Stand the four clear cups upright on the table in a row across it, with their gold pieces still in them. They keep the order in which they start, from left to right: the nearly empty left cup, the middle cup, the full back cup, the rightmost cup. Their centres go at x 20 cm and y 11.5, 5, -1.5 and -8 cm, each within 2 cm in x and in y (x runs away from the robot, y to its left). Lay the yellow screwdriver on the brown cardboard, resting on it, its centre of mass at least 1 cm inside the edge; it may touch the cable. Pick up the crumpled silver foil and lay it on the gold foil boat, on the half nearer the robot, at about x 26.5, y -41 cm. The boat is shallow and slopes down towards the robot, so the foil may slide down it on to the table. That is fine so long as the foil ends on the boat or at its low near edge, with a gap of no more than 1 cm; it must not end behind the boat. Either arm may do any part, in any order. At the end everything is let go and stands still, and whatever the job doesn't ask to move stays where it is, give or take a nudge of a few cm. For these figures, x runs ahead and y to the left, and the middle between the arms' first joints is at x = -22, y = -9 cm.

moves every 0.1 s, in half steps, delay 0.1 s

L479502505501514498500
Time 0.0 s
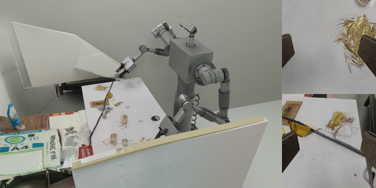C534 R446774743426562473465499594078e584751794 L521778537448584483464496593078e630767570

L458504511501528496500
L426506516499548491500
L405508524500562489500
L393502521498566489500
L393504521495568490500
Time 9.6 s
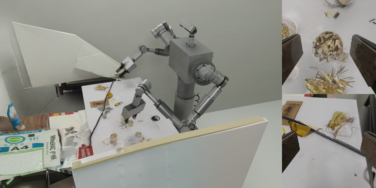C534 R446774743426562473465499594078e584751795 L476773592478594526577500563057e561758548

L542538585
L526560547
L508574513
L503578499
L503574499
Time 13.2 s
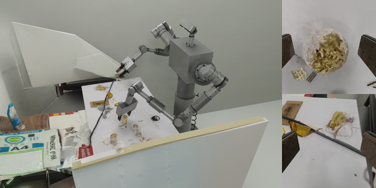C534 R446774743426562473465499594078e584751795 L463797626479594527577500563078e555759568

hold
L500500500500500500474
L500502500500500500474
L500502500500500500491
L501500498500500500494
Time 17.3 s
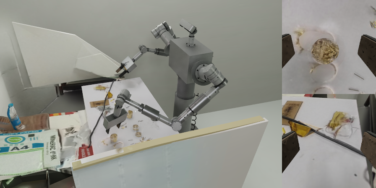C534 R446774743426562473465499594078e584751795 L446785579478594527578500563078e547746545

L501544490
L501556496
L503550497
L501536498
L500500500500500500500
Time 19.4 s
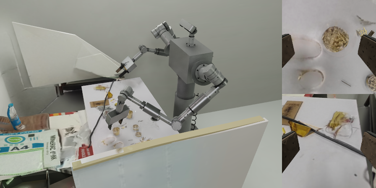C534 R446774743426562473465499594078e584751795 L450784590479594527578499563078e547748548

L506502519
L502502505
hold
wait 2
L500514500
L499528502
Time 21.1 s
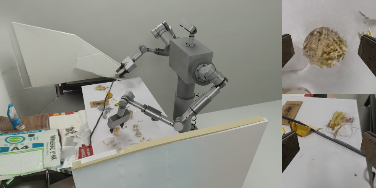C534 R446774743426562473465499594078e584751795 L451797594479594527577499563070e551752551

L502500501500500500490
L500500500500500500494
L500500500500500500494
L500500500500500500494
L500478500500500500505
L500456500
L501424503
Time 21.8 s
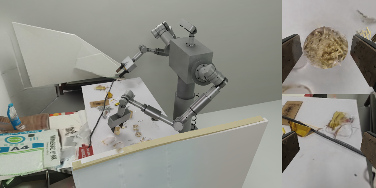C534 R446774743426562473465499594078e584751795 L451795594480594526578499563059e550752552

L501402503
L527416533
L554440564
L575474582
L582494586
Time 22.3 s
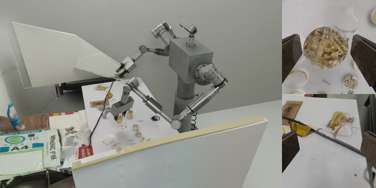C534 R446774743426562473465499594078e584751795 L459776602479594526577500563059e548751554

L585508589
L581512588
L557546560
L532578535
L515586512
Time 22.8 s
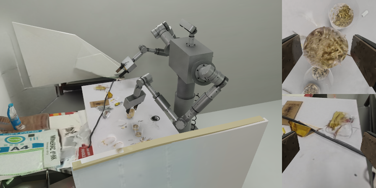C534 R446774743426562473465499594078e584751795 L477782622479594526578500563059e557759562

L508578503
L503556499
L501538498
L500516500
L502504501
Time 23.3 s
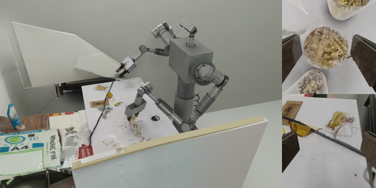C534 R446774743426562473465499594078e584751794 L478797623479594526577499563059e566763562

hold
hold
R500506481502498494500 L500500500500500500520
R501512462504494489500 L500500500500500500520
R500518428507490481493 L500476500500500500507
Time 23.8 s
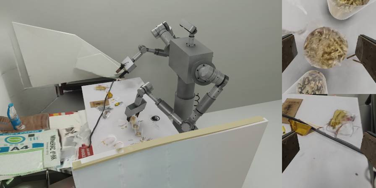C534 R446775741429565473464499593078e580754792 L478797623479594526577499563075e566763562

R500526404511486474493 L500452500
R496528384512484472491 L507426481
R495530375514482471493 L513412462
R498528372517482470491 L529434425
R498526374517482470492 L540460399
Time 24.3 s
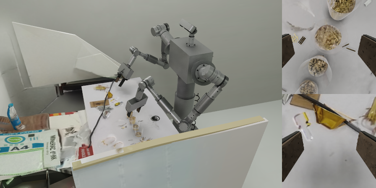C534 R447784715451584475452499588065e548770775 L481781617479594527578500563078e563761559

R498528374517482470491 L547474385
R498528374519482471493 L547472385
R499524383518484474492 L546474389
R499522394517486476494 L544476395
R499518425512490483495 L532482420
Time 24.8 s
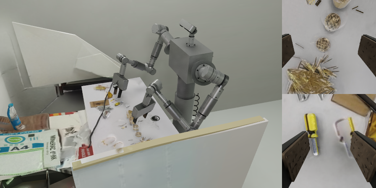C534 R447793684479597485440499580051e518769750 L492773589479594527578500563078e572761545

R499510449508492490500 L521488446
R500504477504496495500 L511496474
R500500494 L503498492
hold
hold
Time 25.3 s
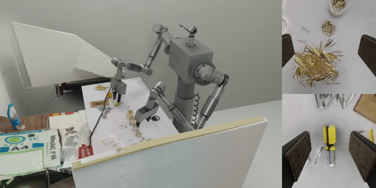C534 R447795676487599490436499577047e511766741 L496771579479594526577500563078e577760540

hold
R500514500500498500500
R500530500500494500500
R502540501
R501548503
R501538503
R502526501
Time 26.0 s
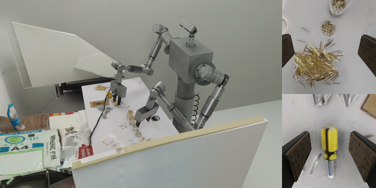C534 R446803676486598489435499576047e513767743 L496771579479594526577500563078e577760540

R500512500
hold
hold
hold
R500500500500498500466
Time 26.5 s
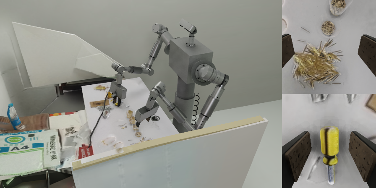C534 R446805675487598489435499576047e514767743 L496771579479594526578500563078e577760540

R500502500500498500466
R500502500500500500484
R500500500500500500494
R500500500500500500494
R500500500502500501494
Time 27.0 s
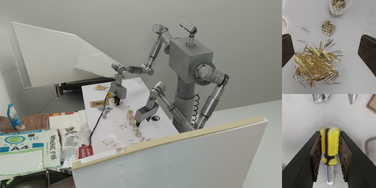C534 R446805675487598489434499575019e514767743 L496771579479594526578500563078e577760540

R502480501502502501506
R500458500500506500500
R474440501500510500500
R451426502500510500500
R412452503499512502500
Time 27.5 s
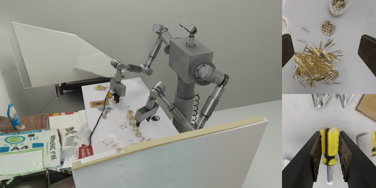C534 R444797676487599490437499578019e509765741 L496771579479594526578500563078e577760540

R384484504499514502500
R373496504500514500500
R374496502500514500500
R377504505500514500500
R380510504499514502500
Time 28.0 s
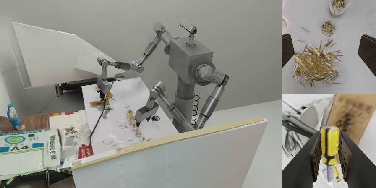C534 R414794677486599492447499585019e491755736 L496771579479594526578500563078e577760540

R423536502499508502500
R466562501
R493556502
R499534502
R500516500
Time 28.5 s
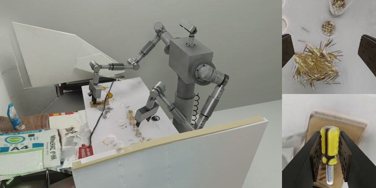C534 R400804678484598493452499588019e483750735 L496771579479594526578500563078e577760540

R500504500
hold
hold
R500500500500500500520
R501500498500500500520
